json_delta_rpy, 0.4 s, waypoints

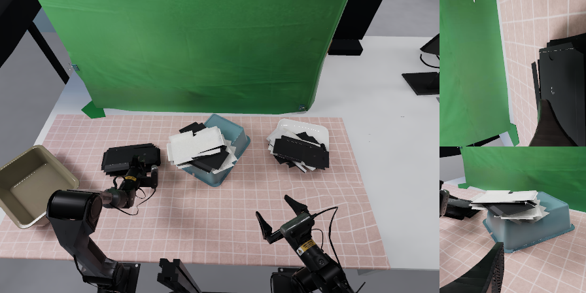R 174 -195 220, 85 50 -16, 51 -86 0, 100. L 405 279 75, 90 -1 -43, -42 12 -90, 30. Camera -101 -39 941, 56 1 -83, 2 -100 0

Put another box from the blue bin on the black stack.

{"right": {"position": {"x": 0.1, "y": 0.1, "z": 0.2}}, "left": {"position": {"x": -45.4, "y": 2.1, "z": 8.0}, "rotation": {"roll": -2.1, "pitch": 11.3, "yaw": 1.6}}}
